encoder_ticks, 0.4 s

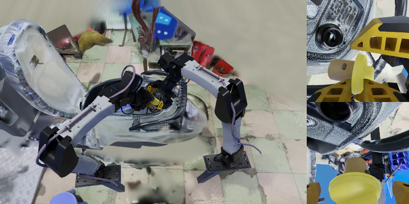R joints 33 115 103 -71 -43 100, 277 11 832, -30 63 -72, -89 -45 -1, 79. L joints -39 83 69 -38 17 -71, 269 32 849, 28 -59 -76, 33 -68 65, 12. Camera -162 44 1563, 51 -3 -86, -10 -99 -2
2424,3351,3223,1236,1554,3180,79,1603,2990,2829,1615,2237,1245,12

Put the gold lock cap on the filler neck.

2425,3352,3229,1232,1568,3186,79,1603,2990,2829,1615,2237,1245,0
